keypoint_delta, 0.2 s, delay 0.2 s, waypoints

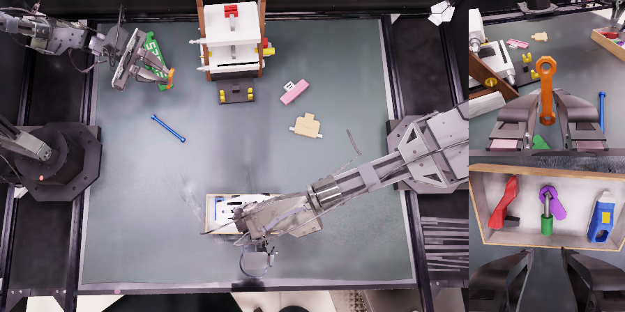R 36 728 42, -1 99 16, -100 0 -6, 29. L -167 704 349, 89 34 -31, -33 2 -94, 13. Camera 802, 0 98 21, 100 0 0

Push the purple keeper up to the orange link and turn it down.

R499500500505499500496499500 L497526501537421590515435566
